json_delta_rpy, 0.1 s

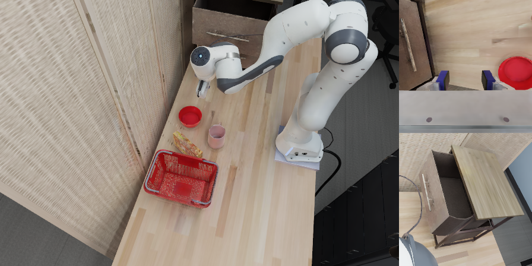R 433 -85 265, -3 -47 -88, 9 88 -47, 51. Camera 252 772 1226, 13 -51 -85, -97 -26 0

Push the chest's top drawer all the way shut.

{"arm": {"position": {"x": -2.1, "y": -13.0, "z": -0.1}, "rotation": {"roll": -3.3, "pitch": 0.1, "yaw": 0.3}, "grip": 0.62}}
